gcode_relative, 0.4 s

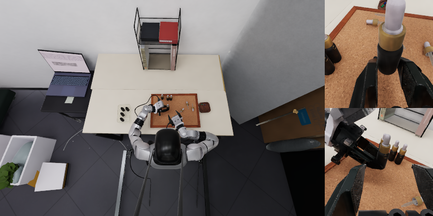R 268 -37 149, 87 40 -27, 46 -87 19, 56. L 335 0 86, 22 -89 -39, -97 -25 3, 22. Camera -28 23 1045, 36 2 -93, 1 -100 -1

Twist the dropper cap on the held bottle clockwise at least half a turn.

T1 G91 G1 X7.7 Y-15.9 Z-4.6 A-5.6 B-12.2 C7.8 S57.3
T2 G91 G1 X27.4 Y-5.2 Z-18.5 A1.0 B0.5 C13.7 S0.0
